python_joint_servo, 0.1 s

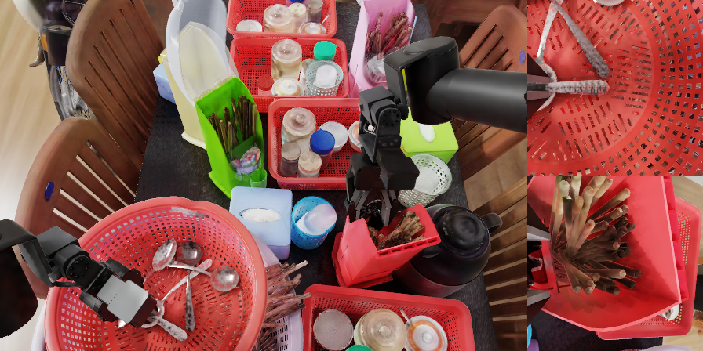R joints -89 -36 129 -58 -24 -65 75, 361 -239 185, -54 13 -83, 25 97 -1, 48. L joints -74 59 -103 -100 3 -12 -65, 329 192 142, -28 -27 -92, -66 75 -2, 8. Camera 142 35 880, 46 -14 -88, -30 -95 0
right.servo_j([-1.554, -0.622, 2.246, -1.006, -0.425, -1.131, 1.302])
right.gripper.move(0.048)
left.servo_j([-1.297, 1.030, -1.799, -1.754, 0.053, -0.205, -1.131])
left.gripper.move(0.008)

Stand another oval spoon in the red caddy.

right.servo_j([-1.552, -0.620, 2.245, -1.005, -0.428, -1.132, 1.302])
right.gripper.move(0.049)
left.servo_j([-1.302, 1.062, -1.800, -1.795, 0.049, -0.195, -1.133])
left.gripper.move(0.000)
